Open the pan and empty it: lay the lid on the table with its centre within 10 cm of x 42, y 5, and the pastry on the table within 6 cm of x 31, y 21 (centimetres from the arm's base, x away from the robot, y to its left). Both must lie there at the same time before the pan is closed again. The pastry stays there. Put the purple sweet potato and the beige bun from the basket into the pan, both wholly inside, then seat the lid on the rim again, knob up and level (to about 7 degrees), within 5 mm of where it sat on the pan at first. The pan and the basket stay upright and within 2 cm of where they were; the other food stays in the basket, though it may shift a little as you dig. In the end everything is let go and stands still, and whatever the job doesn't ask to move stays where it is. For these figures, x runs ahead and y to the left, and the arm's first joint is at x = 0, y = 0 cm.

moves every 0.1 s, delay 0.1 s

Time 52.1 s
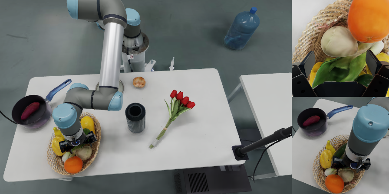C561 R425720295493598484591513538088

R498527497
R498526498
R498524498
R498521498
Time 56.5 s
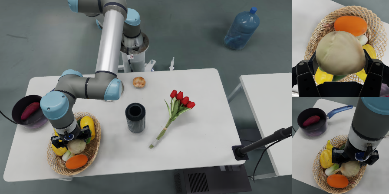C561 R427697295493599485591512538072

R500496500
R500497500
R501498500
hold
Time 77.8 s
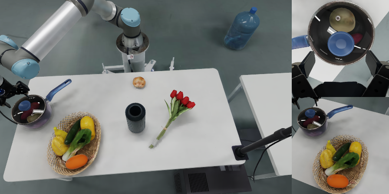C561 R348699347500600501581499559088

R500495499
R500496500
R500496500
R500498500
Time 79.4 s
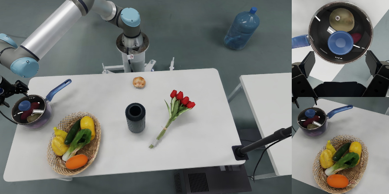C561 R348697347500600500581500559088

hold
hold
hold
hold
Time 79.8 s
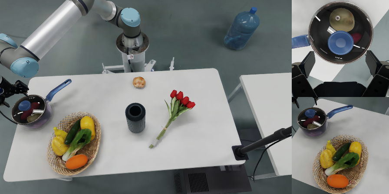C561 R348697347500600500581500559088

done
